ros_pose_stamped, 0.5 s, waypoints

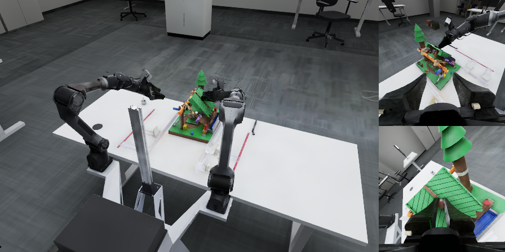R 498 -46 191, 23 84 -50, 72 -49 -50, 15. L 322 132 278, 63 -58 -52, -68 -73 0, 60. Camera -614 -423 926, 72 31 -62, 38 -92 -1
right_pose: {position: {x: 0.4975, y: -0.0455, z: 0.1905}, orientation: {x: -0.813, y: -0.295, z: -0.291, w: 0.410}}
right_gripper: {position: 0.0149}
left_pose: {position: {x: 0.3218, y: 0.1320, z: 0.2784}, orientation: {x: 0.812, y: -0.319, z: 0.457, w: 0.176}}
left_gripper: {position: 0.0595}

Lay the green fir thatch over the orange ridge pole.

right_pose: {position: {x: 0.4976, y: -0.0412, z: 0.1904}, orientation: {x: -0.810, y: -0.296, z: -0.293, w: 0.411}}
right_gripper: {position: 0.0000}
left_pose: {position: {x: 0.3218, y: 0.1319, z: 0.2783}, orientation: {x: 0.812, y: -0.319, z: 0.456, w: 0.177}}
left_gripper: {position: 0.0598}
